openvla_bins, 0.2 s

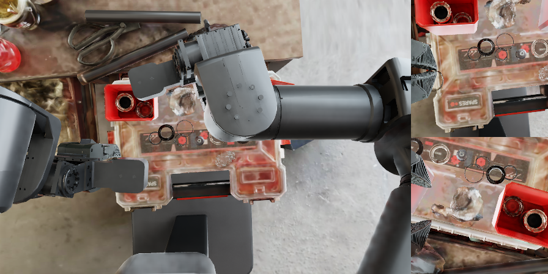R -11 -108 654, -9 4 100, -29 -96 1, 48. L -191 45 626, 11 -3 99, -5 100 3, 2. Camera 769, 0 3 -100

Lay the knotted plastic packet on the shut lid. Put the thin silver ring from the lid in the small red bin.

166 135 124 125 128 148 135 128 128 128 128 128 128 0
